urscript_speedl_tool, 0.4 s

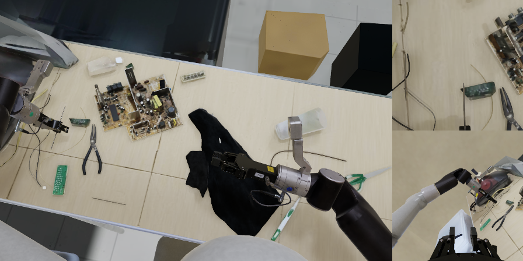R 53 743 216, -96 -10 27, 11 74 66, 25. L -439 983 384, 14 99 6, 97 -13 -19, 2. Camera 1036, 0 93 36, 100 0 0

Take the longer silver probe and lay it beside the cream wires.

speedl(in_tool([0.000, 0.000, 0.000, 0.00, 0.00, 0.00]), a=5) # right
rq_move(160) # right
speedl(in_tool([0.009, -0.047, 0.039, 0.25, -0.17, 0.01]), a=5) # left
rq_move(255) # left
